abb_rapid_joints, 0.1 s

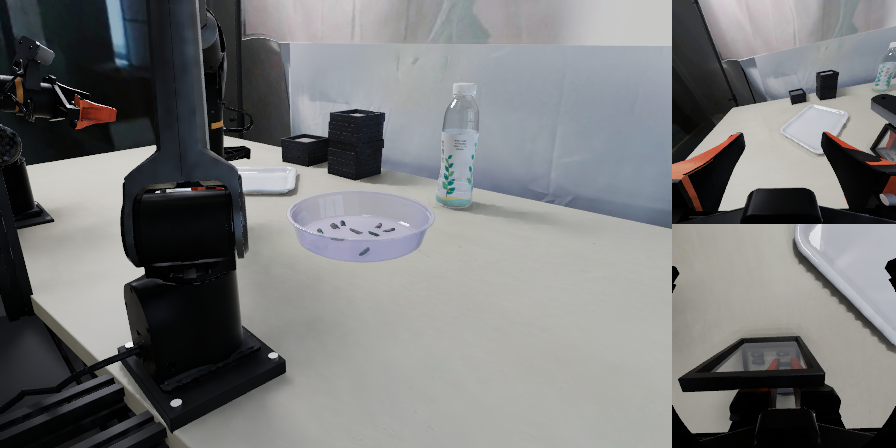R joints 61 117 -76 8 47 -37, 230 48 38, 2 16 -99, 100 -7 0, 17. L joints -2 0 -1 3 16 6, 170 294 177, 98 3 -21, -1 -98 -17, 100. Camera -194 -637 289, 69 63 -36, 67 -74 0
T_ROB_R: MoveAbsJ [60.6,116.6,-76.2,7.7,46.8,-37.0], vmax, fine, tool0;
T_ROB_R: g_MoveTo 17.4;
T_ROB_L: MoveAbsJ [-1.7,0.3,-0.8,2.8,15.7,6.0], vmax, fine, tool0;
T_ROB_L: g_MoveTo 99.8;

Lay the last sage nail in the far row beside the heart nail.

T_ROB_R: MoveAbsJ [60.6,118.0,-75.5,7.6,45.4,-37.6], vmax, fine, tool0;
T_ROB_R: g_MoveTo 13.4;
